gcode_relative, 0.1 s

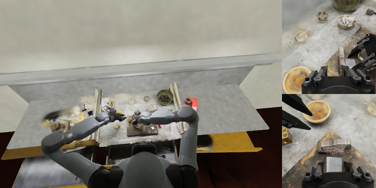R 546 78 40, 37 35 -86, 69 -72 0, 48. L 553 162 128, 46 -48 -75, -72 -69 0, 34. Camera -89 4 1258, 63 0 -78, -3 -100 -2

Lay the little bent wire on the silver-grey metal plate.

T1 G91 G1 X-3.7 Y-4.6 Z10.1 A0.0 B0.0 C0.0 S54.7
T2 G91 G1 X0.0 Y0.0 Z0.0 A0.0 B0.0 C0.0 S34.4
